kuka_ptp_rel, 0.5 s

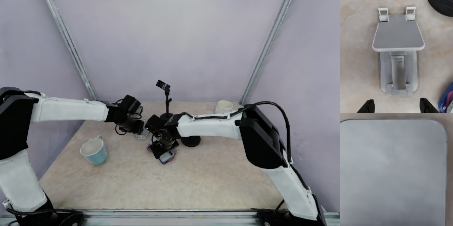R joints 60 134 107 -44 9 23, 287 40 30, 28 20 -94, 58 -82 0, 71. L joints -33 106 70 -26 -10 -17, 385 181 74, 48 -12 -87, -24 -97 0, 51. Camera -84 1 575, 77 0 -64, 0 -100 0

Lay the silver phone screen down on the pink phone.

R: PTP_REL {A1 0.02, A2 0.20, A3 0.30, A4 -0.16, A5 0.07, A6 0.03}
R: GRIP(36.7)
L: GRIP(51.7)
